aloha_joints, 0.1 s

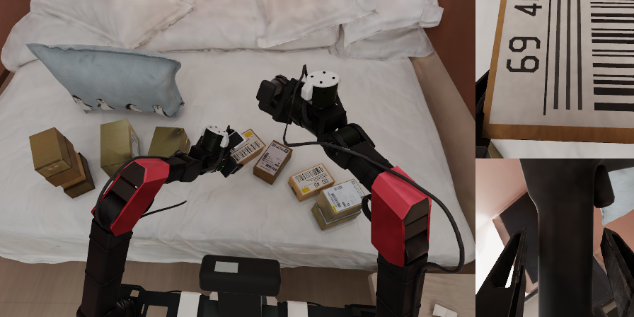R joints 29 119 -113 7 3 123, 507 -48 430, 81 51 -27, -50 37 -79, 44. L joints -31 125 -80 -2 0 20, 457 61 183, 60 -37 -71, -69 -69 -22, 80. Camera 3 -6 919, 52 6 -85, 8 -100 -2
[-0.534, 2.177, -1.402, -0.035, 0.008, 0.351, 0.79, 0.513, 2.078, -1.973, 0.124, 0.044, 2.138, 0.44]

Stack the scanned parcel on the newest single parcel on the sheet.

[-0.553, 2.185, -1.378, -0.138, 0.020, 0.288, 0.39, 0.513, 2.078, -1.973, 0.124, 0.044, 2.138, 0.00]
